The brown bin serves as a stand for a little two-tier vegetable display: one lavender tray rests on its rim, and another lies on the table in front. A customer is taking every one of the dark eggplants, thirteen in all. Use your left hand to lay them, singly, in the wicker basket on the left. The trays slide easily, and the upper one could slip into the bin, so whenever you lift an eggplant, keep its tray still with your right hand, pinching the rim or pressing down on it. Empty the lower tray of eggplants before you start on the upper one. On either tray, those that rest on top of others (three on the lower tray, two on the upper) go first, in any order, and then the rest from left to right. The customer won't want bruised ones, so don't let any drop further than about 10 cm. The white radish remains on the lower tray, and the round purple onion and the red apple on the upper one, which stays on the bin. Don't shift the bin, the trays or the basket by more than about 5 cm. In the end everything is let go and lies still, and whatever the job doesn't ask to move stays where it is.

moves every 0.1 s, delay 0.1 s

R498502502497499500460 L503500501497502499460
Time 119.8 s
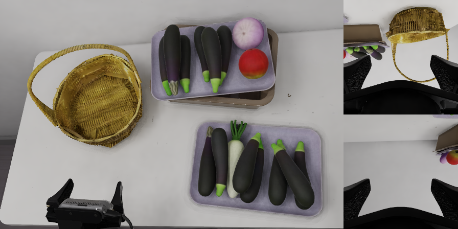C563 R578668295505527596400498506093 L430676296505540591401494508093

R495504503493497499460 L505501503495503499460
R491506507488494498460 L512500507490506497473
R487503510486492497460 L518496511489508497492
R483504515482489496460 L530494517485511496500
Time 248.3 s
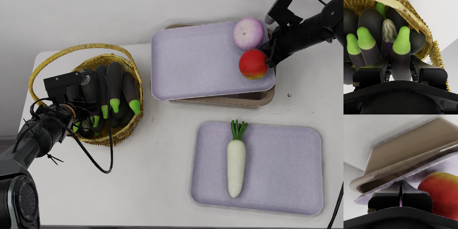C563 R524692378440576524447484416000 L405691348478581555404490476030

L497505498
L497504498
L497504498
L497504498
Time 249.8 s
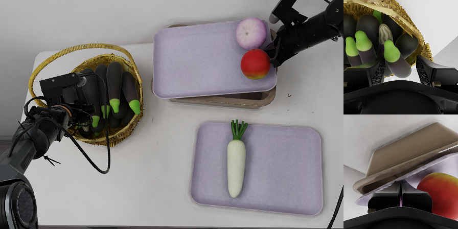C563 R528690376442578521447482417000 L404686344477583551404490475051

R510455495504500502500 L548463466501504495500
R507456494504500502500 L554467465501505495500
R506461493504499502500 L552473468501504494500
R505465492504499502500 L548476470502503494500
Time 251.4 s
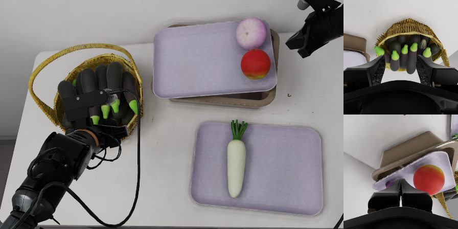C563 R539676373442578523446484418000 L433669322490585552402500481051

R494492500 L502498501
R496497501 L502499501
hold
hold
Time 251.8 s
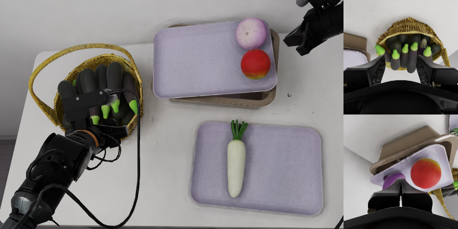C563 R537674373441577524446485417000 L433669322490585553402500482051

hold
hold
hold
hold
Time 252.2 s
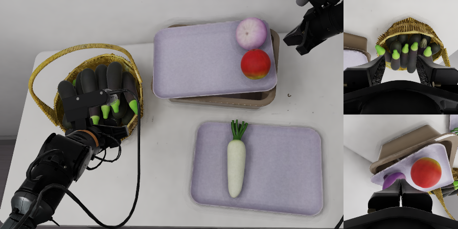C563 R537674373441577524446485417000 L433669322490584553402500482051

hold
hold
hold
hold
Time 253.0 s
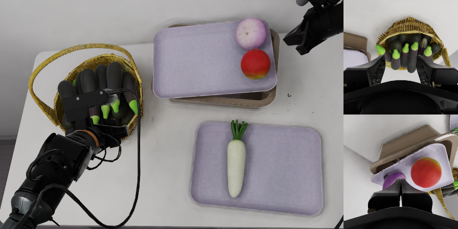C563 R537674373441577524446485417000 L433669322490584553402500482051

done
